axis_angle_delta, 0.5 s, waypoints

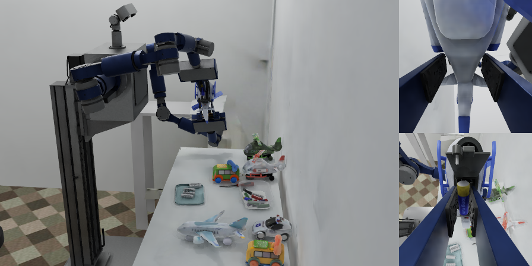R 341 68 397, 8 69 -72, 99 0 11, 13. L 354 86 313, -7 -59 80, -99 -2 -10, 45. Camera 524 -1775 868, -10 93 -34, 99 11 0

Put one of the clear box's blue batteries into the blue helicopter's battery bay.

right position: 0.2 1.6 -1.3; rotation: 0.14 -0.99 -0.05 0.6; gripper: 0.0
left position: 0.0 0.0 0.0; gripper: 0.0
